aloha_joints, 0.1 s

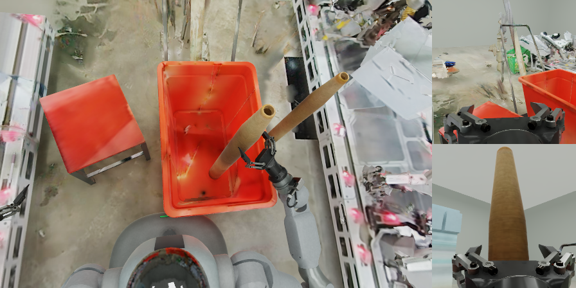R joints -94 36 65 122 77 10 -39, 411 -250 756, 61 66 44, 74 -67 0, 97. L joints 123 -55 -122 -120 -65 34 57, 301 454 693, 89 -38 -26, -39 -92 1, 97. Camera 153 1 1533, 29 -17 -94, -5 -98 17
[2.155, -0.952, -2.134, -2.091, -1.140, 0.600, 1.000, 1.00, -1.644, 0.628, 1.138, 2.126, 1.348, 0.169, -0.689, 1.00]

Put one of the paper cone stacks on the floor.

[2.155, -0.952, -2.134, -2.091, -1.140, 0.600, 1.000, 1.00, -1.617, 0.603, 1.095, 2.129, 1.339, 0.185, -0.660, 1.00]
